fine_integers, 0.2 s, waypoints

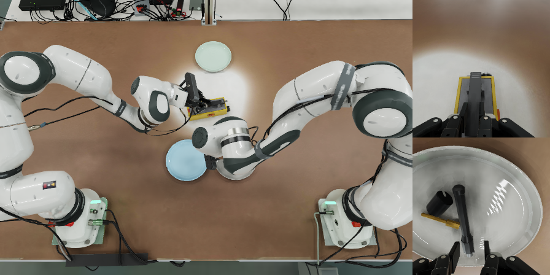R 214 -126 33, 9 -48 -87, 98 20 0, 37. L 445 19 74, 15 -74 -66, -98 -18 -1, 19. Camera -91 17 1055, 35 1 -94, 0 -100 -1
21442,-12606,3287,17144,21046,-4501,3698,44471,1879,7445,18919,-15814,8738,1923

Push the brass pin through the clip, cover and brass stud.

20818,-12948,2503,17072,21255,-4326,3693,44424,1849,7472,18949,-15809,8724,12
